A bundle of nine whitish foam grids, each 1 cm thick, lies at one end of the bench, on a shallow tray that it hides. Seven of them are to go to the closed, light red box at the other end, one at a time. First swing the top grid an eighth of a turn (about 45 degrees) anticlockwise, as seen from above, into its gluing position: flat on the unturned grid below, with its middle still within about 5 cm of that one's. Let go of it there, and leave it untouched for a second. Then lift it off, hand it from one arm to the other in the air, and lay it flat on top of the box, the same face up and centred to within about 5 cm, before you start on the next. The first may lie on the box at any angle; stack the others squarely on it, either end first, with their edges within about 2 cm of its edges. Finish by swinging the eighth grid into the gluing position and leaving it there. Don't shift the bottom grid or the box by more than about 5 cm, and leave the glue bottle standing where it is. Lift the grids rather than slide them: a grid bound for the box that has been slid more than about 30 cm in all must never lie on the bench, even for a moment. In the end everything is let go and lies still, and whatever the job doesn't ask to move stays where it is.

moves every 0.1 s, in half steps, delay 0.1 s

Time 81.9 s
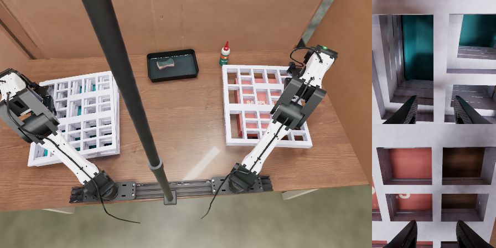C562 R608693385499600506600501497038 L344703369498600506598501519035

L507504495
L506502498
L504500499
hold
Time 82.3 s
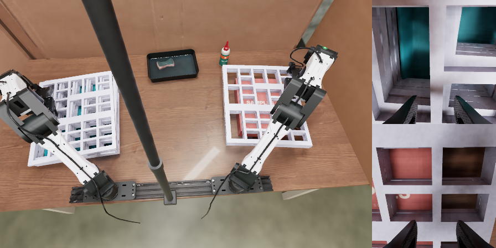C562 R608693385499600506600501497038 L345704368499600505598500519035

hold
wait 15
R490500501 L500498500500500500465
R481500500 L500496500500500500465
R451498500500498500500 L498498501501500502490
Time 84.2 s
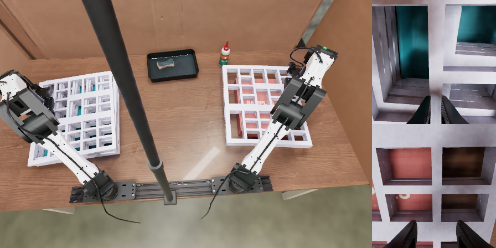C562 R608693385499600506600501496038 L345704368499600505598500520009

R423496497 L500498500500500500493
R404480504504494499500 L500498500500500500493
R401460509507494495500 L498498501500500500493
R405454507509498495500 L500486500
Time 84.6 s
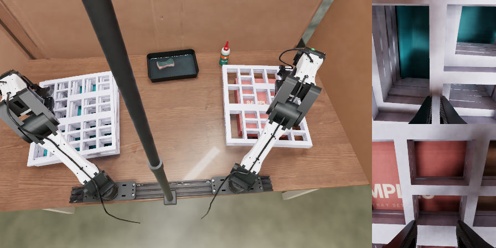C562 R597696385497600501600503498038 L345704368499600505598500520009

R406460505508500497500 L498474501
R435472501506500498500 L497474503
R436472499506500498500 L496468506503496503493
R429470497 L497462503504490505493
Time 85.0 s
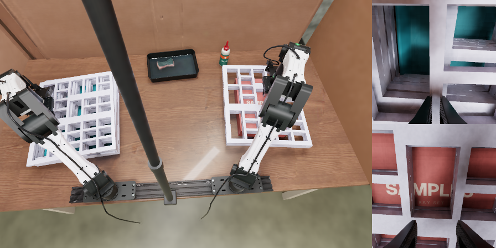C562 R584692386498600503600502499038 L346702367500600504598499520009

R438472498 L497466503504490505493
R432466498506498498500 L498472494504478505493
R426468494 L502482482503466503493
R438472492 L505492484502470499493
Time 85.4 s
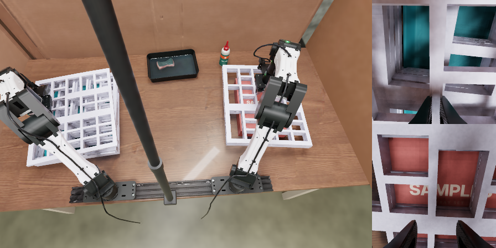C562 R574689388499600504600501501038 L347698366498600505596500528009

R431470490 L509500478499464498493
R426468488 L510504473499458498493
R437472488504500499500 L509504476499464498493
R432470492 L507500477500462500493
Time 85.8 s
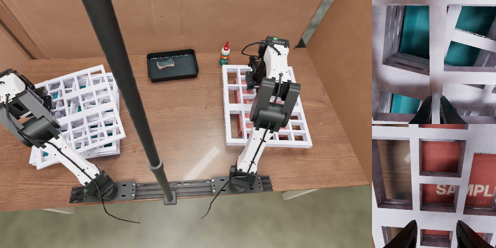C562 R564686389499600505600501502038 L349698363498600505590500543009

R428468489502500499500 L508502474500456500493
R441474489 L507502477499464498493
R435468495506498500500 L509502476499460498493
R430460499508500499500 L512504475500456500493
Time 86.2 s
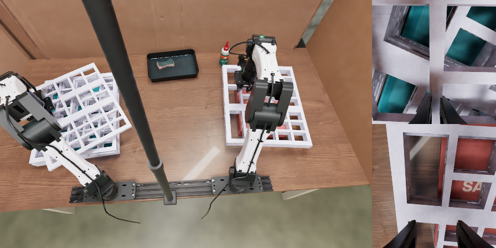C562 R555686388499600502600501503038 L351697360497600505582500557009

R441460499510498499500 L511504477498464501493
R436458503512500498500 L514508478498460501493
R431456503510500499500 L516514480498456501493
R444460502510500499500 L515512482497464499493
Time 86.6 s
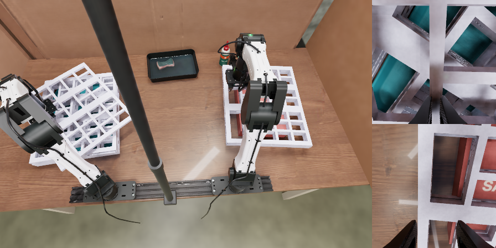C562 R544683388499600501600501504038 L354698356495600504569500572009

R438466504510500499500 L511516488499472498493
R432472500508500499500 L507522491500478500493
R414472502506498500500 L506526492497484499493
R408478502 L504524494497490499493
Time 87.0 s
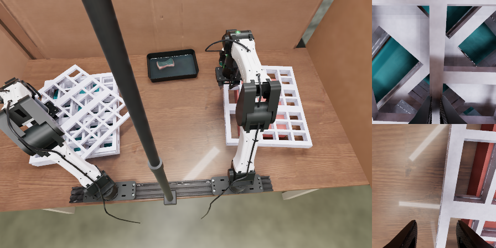C562 R533679389499600504600500506038 L355700354495600503560500580009

R410490503 L501518497498494501493
R412500503502502499500 L501514497
R412502503 L501510497497498499533
R418498503502500499500 L500508500497498499533
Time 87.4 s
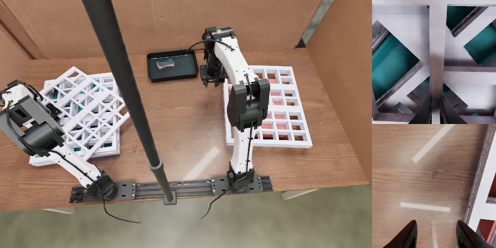C562 R518678390499600505600501508038 L355702354495600503559500581020

R441498501 L502508499497498499520
R451498500 L500508500
R458498500 L500508500
R458498500 L500508500
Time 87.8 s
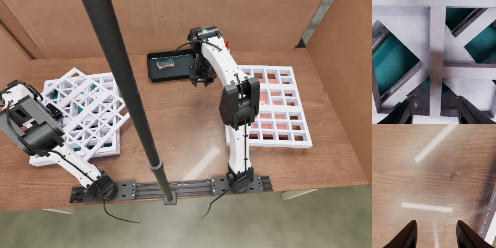C562 R509678390499600505600501508038 L355702354495600503558500582040

R461498499 L500508500
R468498498 L500508500
R472498499 L502506499
R474498498 L502506499
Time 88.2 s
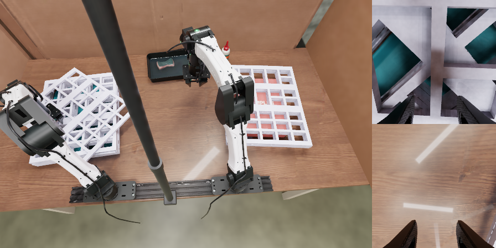C562 R504678390499600505600501507038 L355702354495600503558501582040

R476498498 L502506499
R480500498501496497500 L500506500
R487500498 L501506504
R490500497 L501504510
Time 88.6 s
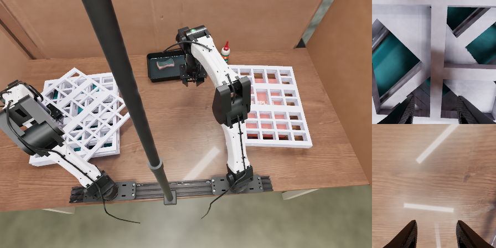C562 R501678391499600505600500507038 L355703354495600502558501582040

R492498496 L501502508
R492498496 L498498507
R495498498 L496494506
L496494506
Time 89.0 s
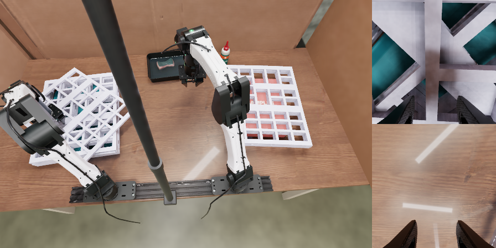C562 R500678390500600506600500509038 L356704354496600502558501582040

L496494506
L496494506
L496494506
L495494504
L495494504
L495494504
L497496503
hold
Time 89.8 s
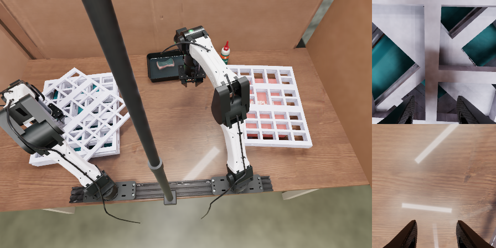C562 R500678390500600506600499509038 L355703355495600502558501582040

hold
hold
L498500501500500500460
L498500501500500500460
L500500500500500500487
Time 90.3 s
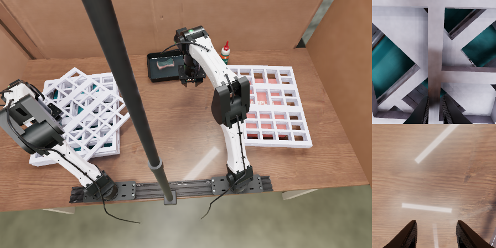C562 R500678390500600506600499509038 L355703355495600502558501582009

L500500500500500500493
L500500500500500500493
L500500500500500500493
L500486500
L500472500
L510462503502502499493
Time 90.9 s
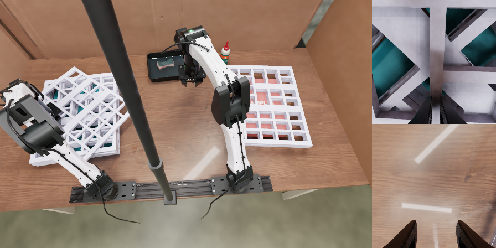C562 R500678390500600506600499509038 L355702355495600503558501582009

L519460506502506499493
L547464513503512501493
L567462523505518502493
L582464524505522502493
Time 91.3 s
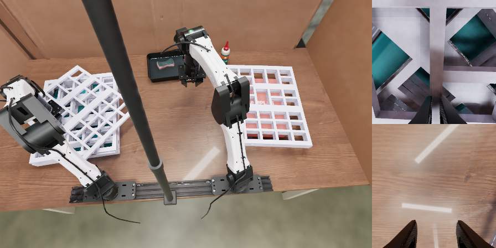C562 R500678390500600506600499509038 L360698358495600502563501578009

L590472515503520501493
L594482508499518498493
L592486504497518499493
L590484505497518499493
